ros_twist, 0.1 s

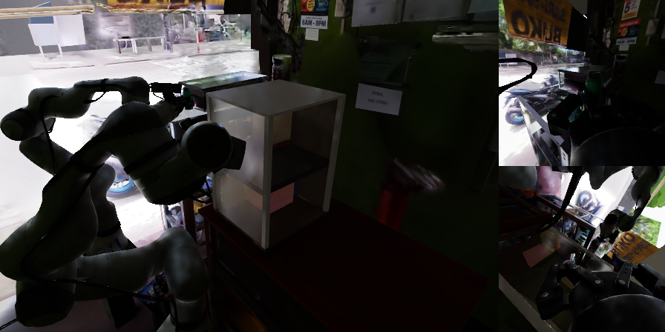R 107 -292 357, 51 77 -39, -19 54 82, 87. L 445 233 329, 86 50 2, 50 -86 2, 37. Camera -330 -889 677, 64 61 -46, 69 -72 0

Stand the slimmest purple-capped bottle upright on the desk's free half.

right_twist: {linear: {x: 0.035, y: 0.277, z: 0.051}, angular: {x: 0.36, y: 0.46, z: 0.19}}
right_gripper: {position: 0.087}
left_twist: {linear: {x: -0.029, y: 0.267, z: -0.023}, angular: {x: 0.01, y: 0.03, z: -0.01}}
left_gripper: {position: 0.000}
